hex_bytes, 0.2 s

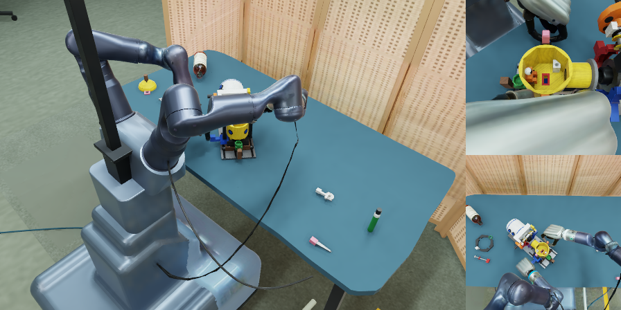R 79 860 1100, -62 78 -9, -11 2 99, 25, tips -10 92 118, -27 113 147, -30 77 98, -43 78 81, -58 81 72. L -80 953 1086, 32 95 -3, -9 6 99, 0, tips -5 95 105, 15 102 142, 17 78 90, 32 83 76, 51 85 69. Camera 994, 1 69 72, 100 -1 0

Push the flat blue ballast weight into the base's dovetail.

800800800800800800B048008008008008008008008008008008008008008008007CC7FC807800800800FFF800800800800800800800800800800800800800800800
